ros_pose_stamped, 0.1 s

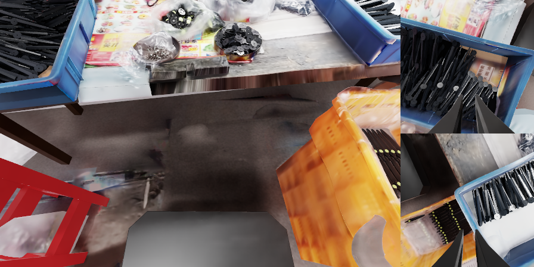R 554 -401 184, 21 21 -96, 94 -32 14, 15. L 551 390 187, 19 -21 -96, -91 -41 -9, 16. Base. Camera 216 26 292, 50 1 -87, 1 -100 0
right_pose: {position: {x: 0.5540, y: -0.4014, z: 0.1838}, orientation: {x: -0.800, y: -0.582, z: -0.147, w: 0.022}}
right_gripper: {position: 0.0148}
left_pose: {position: {x: 0.5510, y: 0.3903, z: 0.1869}, orientation: {x: 0.827, y: -0.543, z: 0.137, w: 0.036}}
left_gripper: {position: 0.0157}
base: {forward: 0.0000, left: 0.0000, turn_left: 0.000}

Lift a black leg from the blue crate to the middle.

right_gripper: {position: 0.0151}
left_pose: {position: {x: 0.5510, y: 0.3903, z: 0.1870}, orientation: {x: 0.827, y: -0.543, z: 0.137, w: 0.036}}
left_gripper: {position: 0.0153}
base: {forward: 0.0102, left: -0.0009, turn_left: 0.000}
